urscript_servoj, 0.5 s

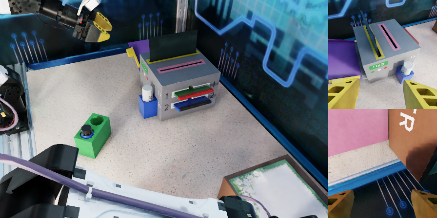R joints -21 105 79 -38 13 -105, 399 -496 104, 33 -36 -88, 93 -7 37, 65. L joints 5 56 50 -21 24 12, 330 264 261, 84 -34 -43, -38 -93 0, 49. Camera 160 -514 658, 32 67 -67, 91 -41 3
servoj([-0.3683, 1.8262, 1.3728, -0.6577, 0.2256, -1.8338]) # right
rq_move(77) # right
servoj([0.0893, 0.9841, 0.8694, -0.3654, 0.4261, 0.2041]) # left
rq_move(121) # left

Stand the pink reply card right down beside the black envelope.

servoj([-0.4223, 2.1297, 1.6198, -0.9852, 0.1909, -1.9387]) # right
rq_move(76) # right
rq_move(117) # left
